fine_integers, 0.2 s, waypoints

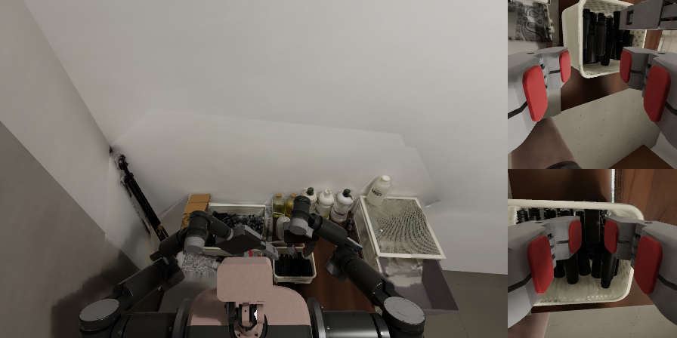R 378 -223 99, 0 -10 -99, -1 -99 10, 33. L 320 -66 182, 1 -56 -83, -2 -83 56, 66. Camera -126 -27 1223, 69 2 -73, 0 -100 -2
37809,-22319,9859,30404,-168,-26,3300,32016,-6597,18229,25429,-171,188,6627

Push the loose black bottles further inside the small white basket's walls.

37809,-22316,9660,30400,-285,-54,3786,32015,-6598,18229,25429,-172,188,6404
